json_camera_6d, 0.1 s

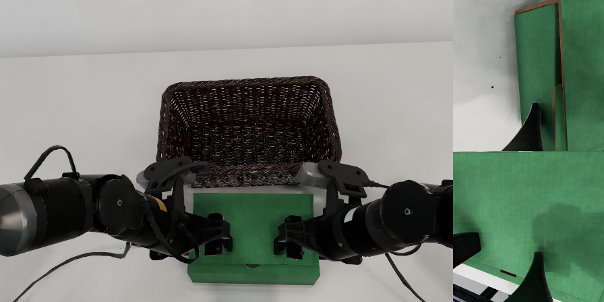R 109 141 558, -38 40 83, 92 18 33, 64. L -31 138 566, 46 39 80, 89 -19 -42, 64. Camera 625, -5 -50 -86
{"right": {"position": [0.109, 0.141, 0.558], "rotation": [0.018, -0.898, 0.440, 0.925, 0.182, 0.335], "gripper": 0.064}, "left": {"position": [-0.031, 0.138, 0.566], "rotation": [0.016, -0.902, 0.432, 0.886, -0.188, -0.424], "gripper": 0.064}}

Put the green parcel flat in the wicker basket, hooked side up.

{"right": {"position": [0.099, 0.138, 0.559], "rotation": [0.008, -0.901, 0.433, 0.925, 0.171, 0.339], "gripper": 0.064}, "left": {"position": [-0.038, 0.138, 0.564], "rotation": [0.006, -0.902, 0.433, 0.882, -0.199, -0.427], "gripper": 0.063}}
